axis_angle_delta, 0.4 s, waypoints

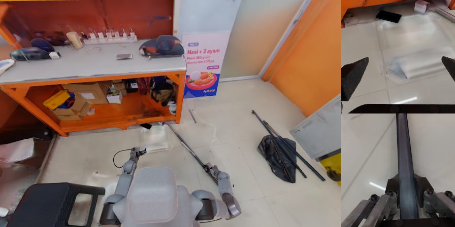R 404 -447 20, 60 37 -71, 53 -85 0, 21. L 542 212 239, 81 -12 -58, -14 -99 2, 101. Camera -50 -43 1510, 63 -4 -78, -5 -100 2

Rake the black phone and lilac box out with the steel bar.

right position: 0.5 0.3 0.1; rotation: 0.80 -0.08 0.60 0.4; gripper: 0.0
